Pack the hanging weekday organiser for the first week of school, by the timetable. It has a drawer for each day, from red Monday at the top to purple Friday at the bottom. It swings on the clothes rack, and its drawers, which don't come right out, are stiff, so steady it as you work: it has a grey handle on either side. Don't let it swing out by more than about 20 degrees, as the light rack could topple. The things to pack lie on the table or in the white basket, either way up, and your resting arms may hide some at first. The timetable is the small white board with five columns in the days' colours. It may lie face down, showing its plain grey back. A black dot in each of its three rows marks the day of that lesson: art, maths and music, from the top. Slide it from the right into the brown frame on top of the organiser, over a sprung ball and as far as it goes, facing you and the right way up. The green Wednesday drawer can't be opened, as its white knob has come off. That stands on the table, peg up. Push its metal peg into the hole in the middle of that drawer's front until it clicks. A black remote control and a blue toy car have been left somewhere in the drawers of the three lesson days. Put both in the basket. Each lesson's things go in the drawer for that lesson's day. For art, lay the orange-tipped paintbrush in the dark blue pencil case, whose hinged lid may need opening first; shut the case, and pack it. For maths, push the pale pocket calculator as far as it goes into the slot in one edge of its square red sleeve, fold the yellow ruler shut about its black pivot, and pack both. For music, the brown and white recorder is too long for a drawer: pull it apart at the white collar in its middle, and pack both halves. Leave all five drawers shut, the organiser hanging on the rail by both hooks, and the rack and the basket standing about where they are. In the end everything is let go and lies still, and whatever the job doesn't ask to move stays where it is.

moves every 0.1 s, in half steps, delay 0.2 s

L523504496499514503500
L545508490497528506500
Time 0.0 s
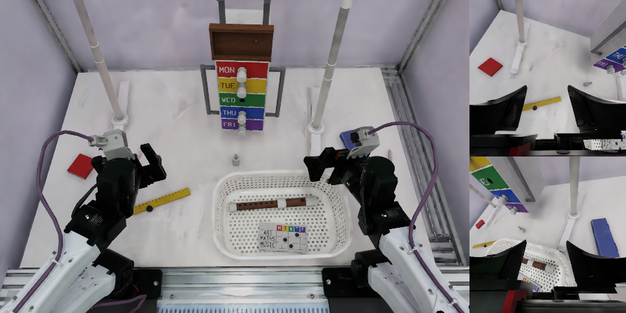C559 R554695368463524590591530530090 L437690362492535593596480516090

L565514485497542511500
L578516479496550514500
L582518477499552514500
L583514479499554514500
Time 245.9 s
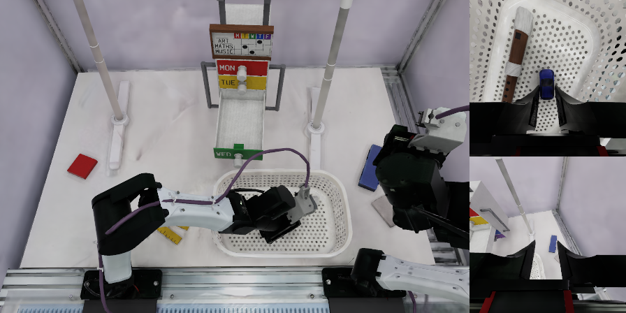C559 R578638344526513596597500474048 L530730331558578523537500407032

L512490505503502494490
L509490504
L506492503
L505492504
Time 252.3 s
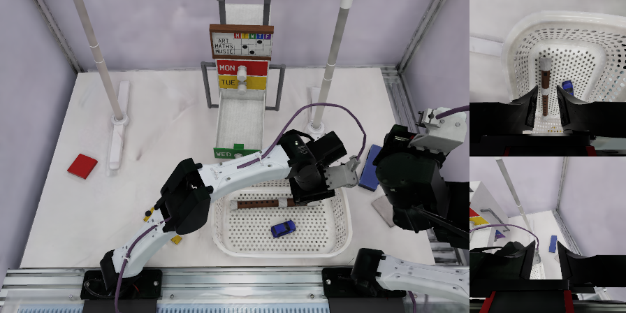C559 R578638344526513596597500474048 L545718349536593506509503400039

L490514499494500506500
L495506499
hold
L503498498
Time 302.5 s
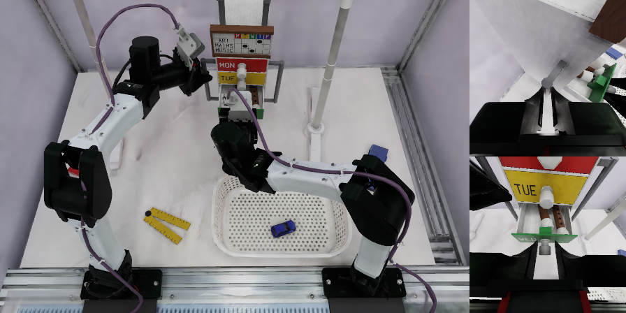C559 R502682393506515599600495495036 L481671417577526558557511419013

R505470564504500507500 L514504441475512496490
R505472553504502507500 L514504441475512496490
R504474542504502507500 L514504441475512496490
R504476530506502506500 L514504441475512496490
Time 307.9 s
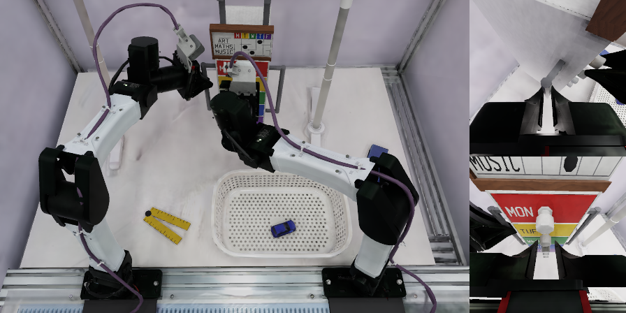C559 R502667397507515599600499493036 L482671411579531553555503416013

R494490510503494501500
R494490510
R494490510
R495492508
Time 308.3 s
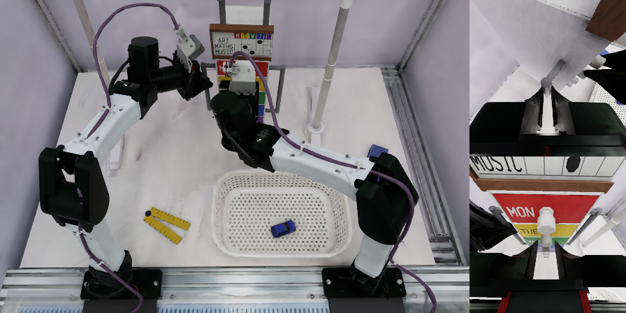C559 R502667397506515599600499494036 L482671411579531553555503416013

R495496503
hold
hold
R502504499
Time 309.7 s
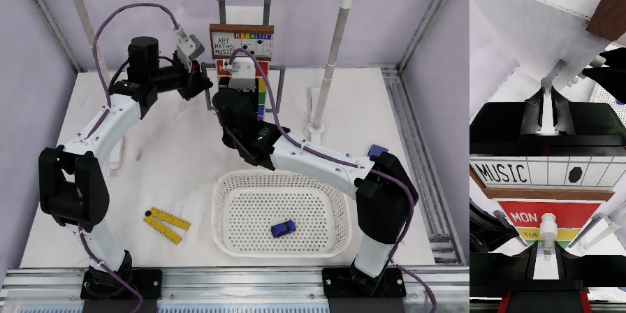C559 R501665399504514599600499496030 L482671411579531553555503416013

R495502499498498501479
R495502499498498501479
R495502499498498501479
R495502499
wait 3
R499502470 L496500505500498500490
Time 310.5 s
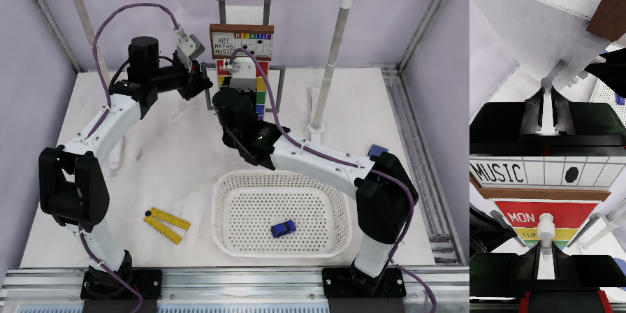C559 R502665399505514599600499495022 L482671411579531553555503417013

R497504439 L493500509503496501490
R499504431501500502490 L492500510
R497506404 L492500510
R496508386 L493500511
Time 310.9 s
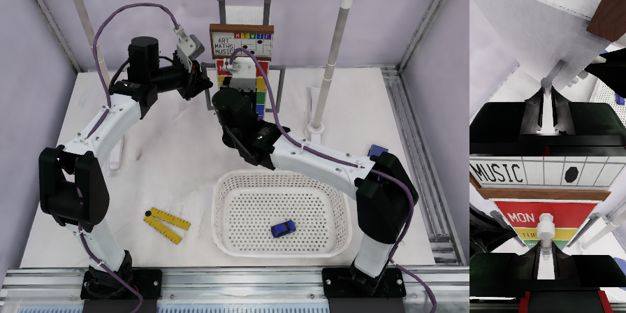C559 R502665398506514599600499495022 L482671411579531553555503416013

R497506404 L493500511
R496508398 L493500511
R496508395501498502490 L493500511
R496508407 L491500512505496501490
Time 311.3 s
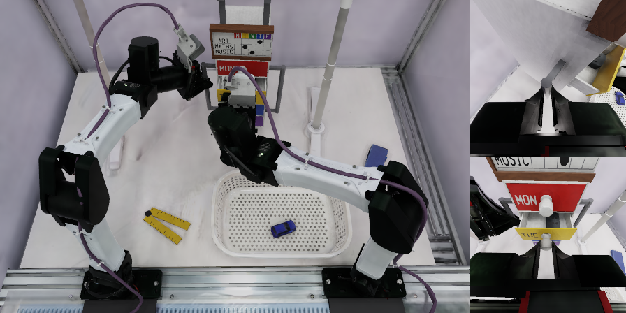C559 R502666388506514599600499494022 L482671411579531553555503416013

R494508399 L494500513505496501490
R493510397 L494500513505496501490
R494510411 L494500513
R493512402498494501490 L495500512
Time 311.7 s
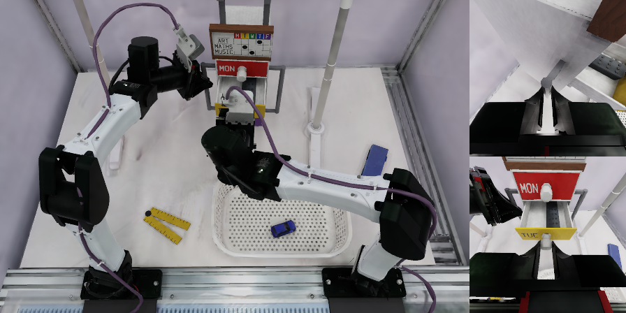C559 R501666376507513599600499493022 L482671411579531553555503417013

R497512404498494501490 L496500509
R499512415497494499490 L496502509
R500510421499494498490 L497500506
R501508430498494497490 L498500504
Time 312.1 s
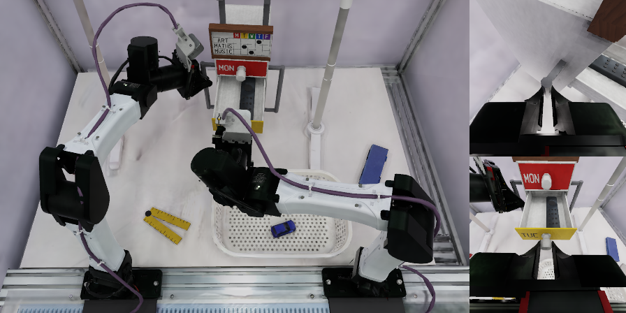C559 R499667366507513599600500493022 L481670412579530554556504417013

R502506445498494497490
R502506448498492497490
R500504453498494497490
R500504453498494497490
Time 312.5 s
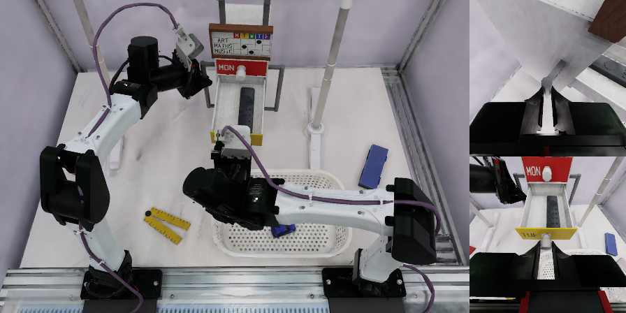C559 R499668358506513599600501494022 L481670413578530555556504417013

R500504456500494496490 L498500501
R501502462500496496490
R500504465501494495490 L497500502
R499504466502494496490 L495500503
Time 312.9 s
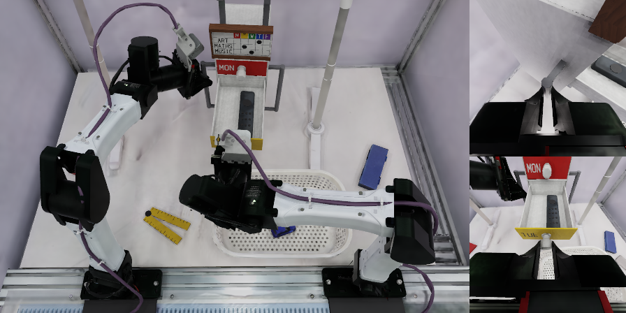C559 R499668356506515599600501494022 L482671413578530554556504417013

R500504472502496496490 L498500501503500501490
R502502476502496496490 L502500496501502502490
R505502481504498495490 L508500493500504500490
R505502481504498495490 L507500491
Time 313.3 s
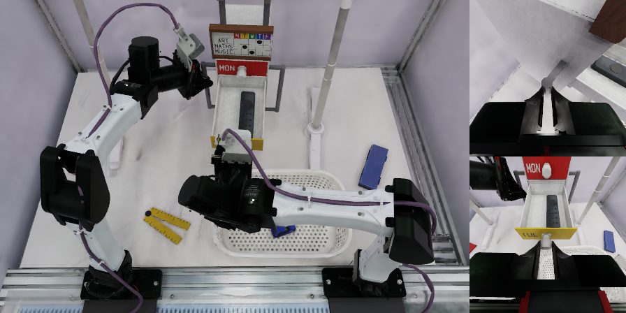C559 R499668355506515599600500494022 L482671412579530554556503417013

R505502481504498495490 L507500491
R505502481504498495490 L508500493
R505502481504498495490 L507500491
R505502481504498495490 L507500491
R505502481504498495490 L507500491
R505502481504498495490 L508500493
R505502481504498495490 L508500493
R505502481504498495490 L508500493
R505502481504498495490 L508500493
R505502481504498495490 L506500494
R505502481504498495490 L503500494
R505502481504498495490 L501500495
R505502481504498495490 L501500495
R505502481504498495490 L501500495
R505502481504498495490 L501500495
R503502482504498495490 L501500497
R503502482
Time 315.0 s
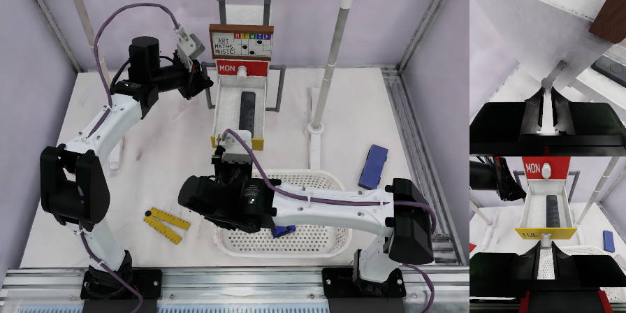C559 R499668355507515599600500493022 L482671412579530554555503417013

R503502482 L501500497
R503502482 L502500496
R503502482 L502500496
R503502482
R503502482
R503502482
R502504483
R502502483503496498515 L501500497500502500526
R502502483503496498515 L501500497500502500526
R502504483503496498514 L501500497499502498524
R510500494 L503492498
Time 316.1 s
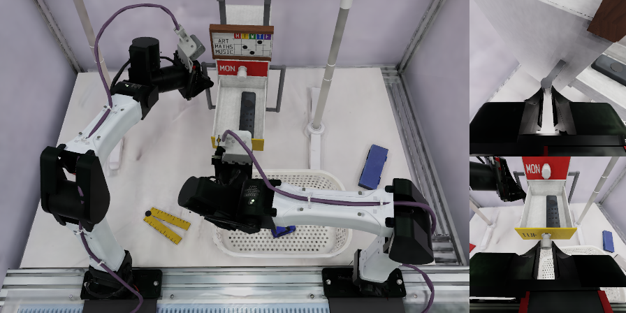C559 R499668354506515599600500494028 L482671412579530554555505417024

R515496505 L505488497497500495500
R513490506 L505490497497500495500
R513488506 L505490497497502495500
R507474500 L490484492
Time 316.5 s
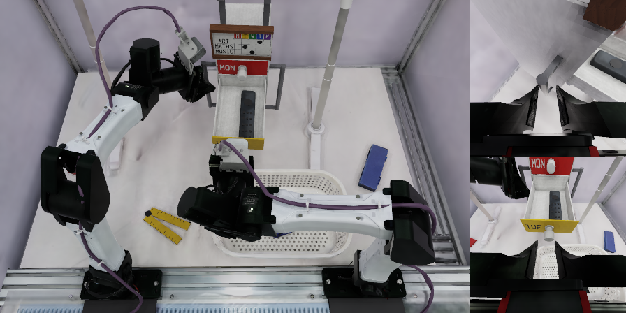C559 R498670352503514599600499497036 L482672412578531554555506417037

R500466493504502502500 L479478484
R499460487 L472476480501500497500
R497452488 L464472475
R501452486501502502500 L463468468
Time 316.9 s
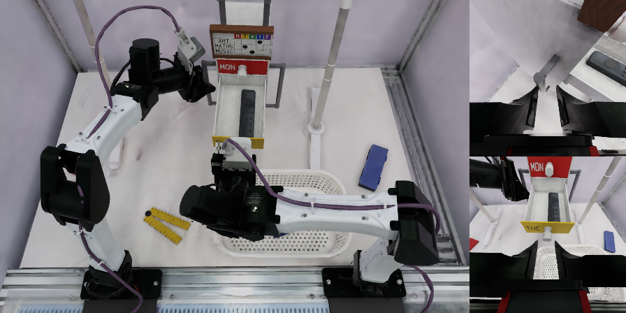C559 R499668352503514599600500497036 L481672412579531553554504416037

R504458486 L466466466502498499500
R515462486490500492500 L469464463498494501500
R527464486483494487500 L469466460494488501500
R538470485475490485500 L468466458490486503500
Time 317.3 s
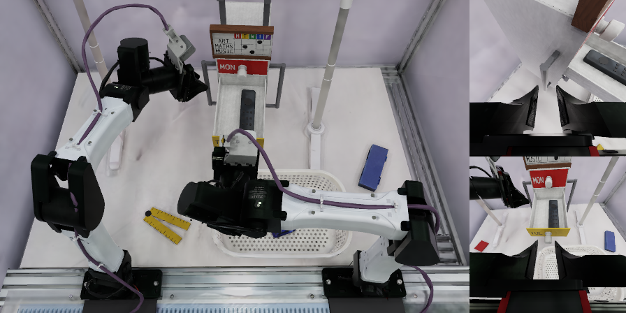C559 R499660350502515599600505497036 L477669410579529554556504417037

R543482482468484482500 L465466460488482503500
R552486481463482485500 L470468462486476504500
R556488481460480487500 L476464463483472503500
R559498486460482487540 L483458464483470503500
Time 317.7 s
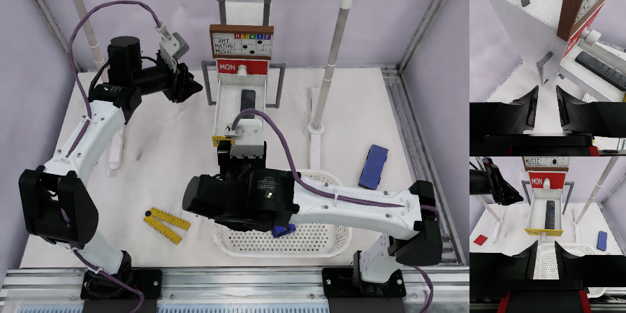C559 R503654347499523597600501501036 L474663404576531557559502419037

R557508487459482485540 L488450463485470502500
R554522489459480482534 L498446464488472503513
R551528488459480482506 L499448466488472503513
R555536491459480485500 L502454468488470503510
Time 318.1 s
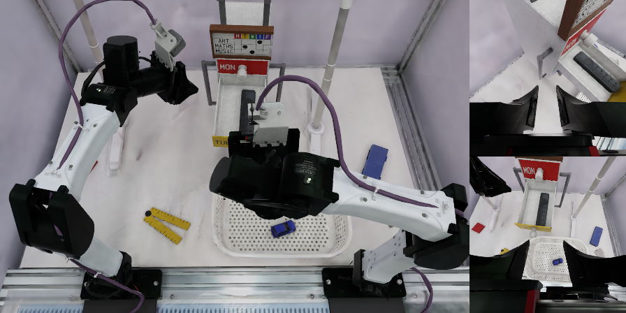C559 R513652347494539592600499507076 L472659399568537563569496427039

R558546489458480483500 L503458470488470503500
R562562491457480481500 L508462470489470504500
R562570491456478480500 L509460472489468504500
R562576491455476478500 L510462473490470503500
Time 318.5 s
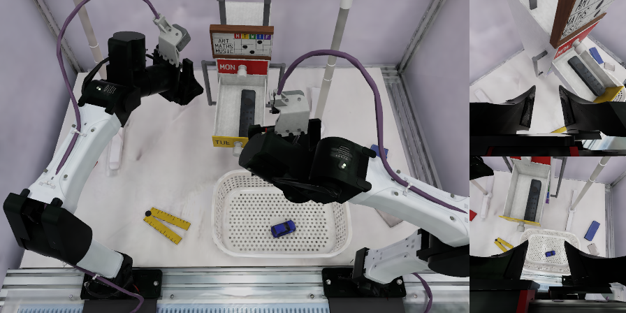C559 R523654347491553584599497512080 L475655395561543567576493435050

R560576492456474480500 L509464476492470502500
R541562490463476485500 L502474483494474501500
R537560492464476486500 L500482488494476501500
R539558496463476489500 L502484492495478503500
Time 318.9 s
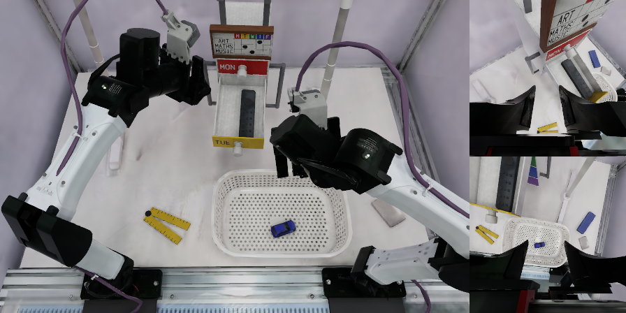C559 R534662348493567574598492516080 L479651391555546569581490442050

R548564499463478489500 L507480491497480502500
R557562501462480490500 L512480493497482502500
R551558500463478492500 L512488497495482503500
R552558502463476492500 L512494500493482504500
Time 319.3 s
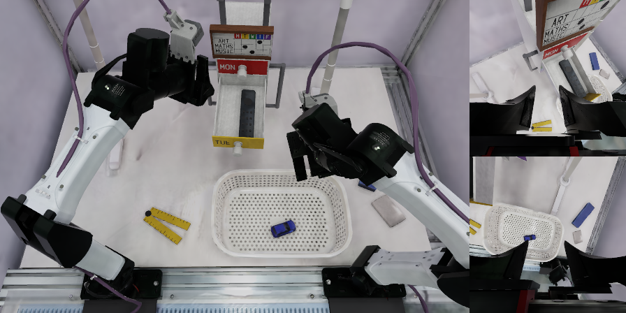C559 R545671349496578562597488522080 L480649388549549572585489449050

R531546498471478494500 L505498501495484503500
R533546497471478494500 L504498500495484503500
R538546498469478495500 L506496499497484502500
R556556500464480494500 L511490498497484502500
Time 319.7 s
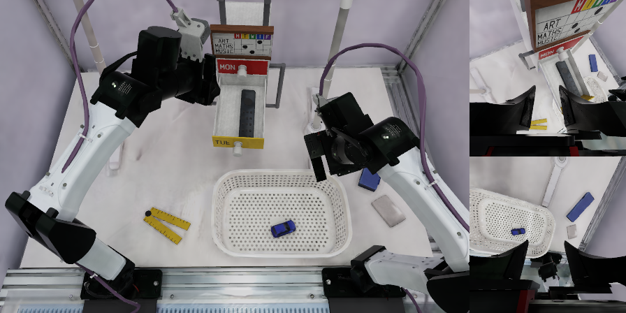C559 R557679350499587549595486527080 L484648386545552573588488454050

R544548500468484493500 L510492501499486503500
R540552497464482494500 L508494502498486504500
R543554493462480495500 L505496501498486504500
R557562494458482495500 L508494502498486504500
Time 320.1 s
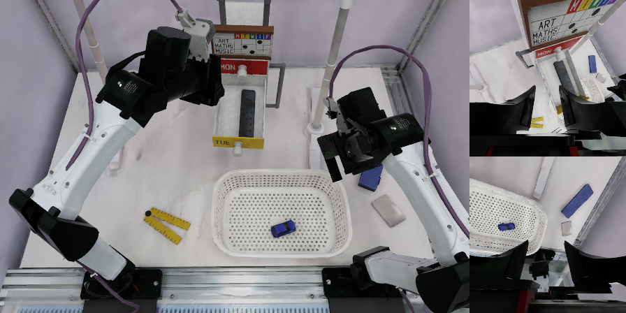C559 R567684351502592540594484531080 L486648385542553573590487458050

R546552491463486496500 L505496501499488503500
R542554492464484498500 L504496502499488503500
R542556492462484499500 L505496501499486503500
R553566492458486499500 L508494502499486503500
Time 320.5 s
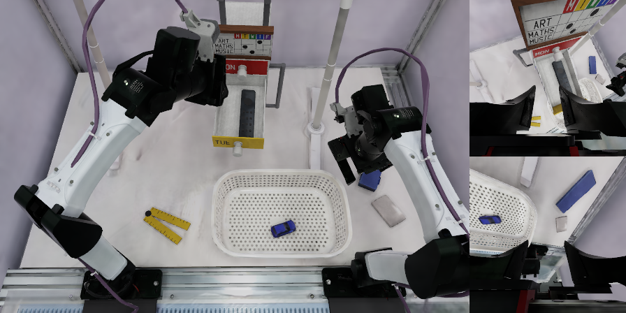C559 R576690352506596527592484536080 L488648384539555574591487461050

R561574494455488499500 L514494501498484504500
R558576496456488500500 L512496500498484504500
R541560499467488503500 L508496502498484504500
R540558504472490503500 L507500500498484504500
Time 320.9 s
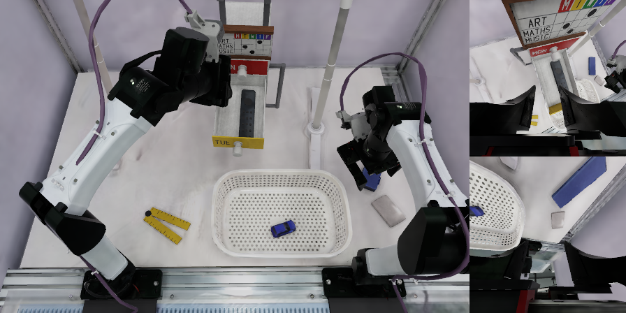C559 R586698352509599510590487541080 L490647383537556574593486465050

R542560508472490503500 L507500500498482504500
R544564507470492501500 L512500497498482504500
R545568506469492499500 L514502496498482504500
R535556505475492501500 L513502499498482504500
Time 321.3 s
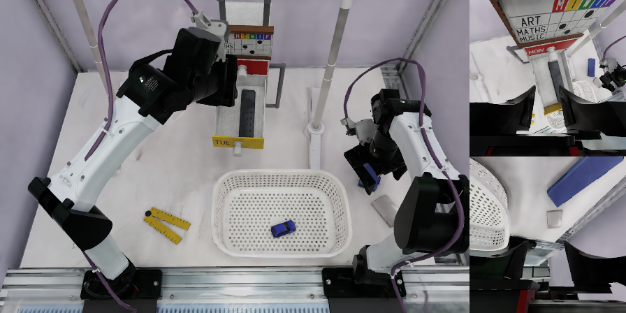C559 R592705352510600500589491545080 L493647383533558574594486469050

R529546502478494502500 L512504500498480504500
R521538499480496502500 L510504501498480504500
R518532499482496501500 L511504498496480505500
R513526499485496502500 L510506497496480505500
